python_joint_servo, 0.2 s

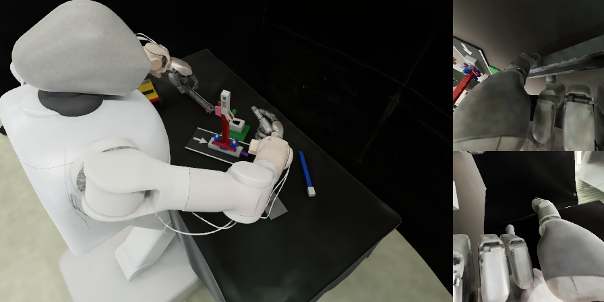R joints 73 -28 -18 55 4 16 12, 557 -14 138, -4 99 13, -69 -12 71, 55, tips -53 -65 201, -49 -130 201, -22 -78 97, -3 -80 91, 16 -85 80. L joints 28 -55 57 76 -119 17 15, 476 338 38, 1 -30 -95, 100 5 0, 20, tips -41 82 194, -41 112 195, -25 78 97, -3 80 93, 15 86 83. Camera -18 -594 950, 36 49 -79, 80 -61 -1
right.servo_j([1.276, -0.490, -0.308, 0.963, 0.062, 0.275, 0.203])
right.gripper.move(0.055)
right.move_thumb(-0.053, -0.065, 0.201)
right.move_index(-0.049, -0.130, 0.201)
right.move_middle(-0.022, -0.078, 0.097)
right.move_ring(-0.003, -0.080, 0.091)
right.move_little(0.016, -0.085, 0.080)
left.servo_j([0.483, -0.954, 1.001, 1.332, -2.083, 0.290, 0.264])
left.gripper.move(0.020)
left.move_thumb(-0.041, 0.082, 0.194)
left.move_index(-0.041, 0.112, 0.195)
left.move_middle(-0.025, 0.078, 0.097)
left.move_ring(-0.003, 0.080, 0.093)
left.move_little(0.015, 0.086, 0.083)

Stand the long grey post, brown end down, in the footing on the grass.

right.gripper.move(0.057)
right.move_thumb(-0.053, -0.066, 0.201)
right.move_index(-0.049, -0.129, 0.201)
left.servo_j([0.522, -0.951, 0.973, 1.304, -2.036, 0.315, 0.267])
left.gripper.move(0.003)
left.move_thumb(-0.042, 0.082, 0.194)
